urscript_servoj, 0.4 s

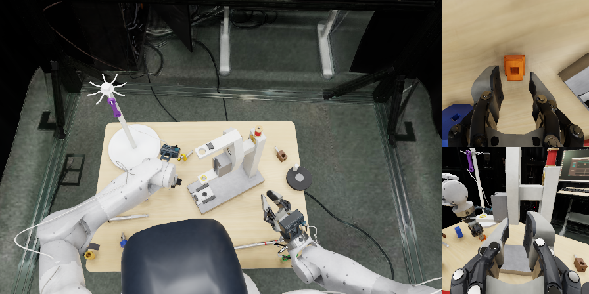R joints -100 -2 41 -125 -32 15 -57, 349 -208 260, 79 54 28, 56 -83 0, 19. L joints 39 -67 -17 -77 25 33 -64, 483 112 24, 25 -6 -97, -24 -97 0, 36. Camera 17 -44 1255, 44 -3 -90, -1 -100 2
servoj([-1.7373, -0.0304, 0.7213, -2.1735, -0.5641, 0.2593, -0.9902]) # right
rq_move(217) # right
servoj([0.6852, -1.1642, -0.3000, -1.3365, 0.4385, 0.5766, -1.1093]) # left
rq_move(182) # left

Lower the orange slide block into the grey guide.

rq_move(215) # right
servoj([0.6863, -1.1653, -0.2999, -1.3349, 0.4391, 0.5766, -1.1072]) # left
rq_move(255) # left
